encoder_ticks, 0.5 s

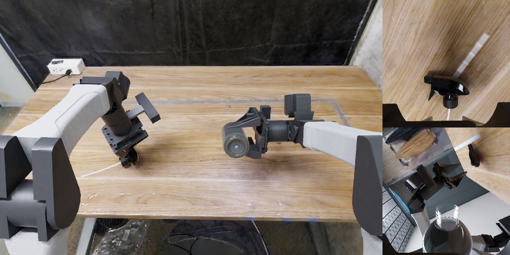R joints 1 124 85 -7 -86 72, 413 -70 189, 3 100 -4, -46 -3 -89, 56. L joints -4 128 113 -63 2 52, 462 248 80, 22 -5 -97, -81 -56 -16, 45. Camera 34 19 634, 68 2 -73, 1 -100 -2
2062,3459,3015,1972,1065,2866,56,2007,3500,3335,1335,2072,2643,45

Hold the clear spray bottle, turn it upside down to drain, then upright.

2087,3471,2899,2412,1094,2411,16,2006,3529,3370,1300,2069,2644,46
